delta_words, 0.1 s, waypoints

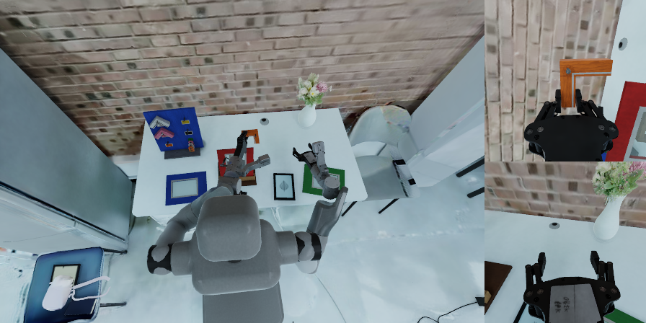R 271 1000 607, -28 28 92, 96 -1 29, 70. L 3 901 612, 26 13 96, 14 97 -17, 22. Camera 1220, -1 88 47, 100 1 0

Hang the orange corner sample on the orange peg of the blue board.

L left 40 up 2 away 18 ccw 2 tipright 3 close 22
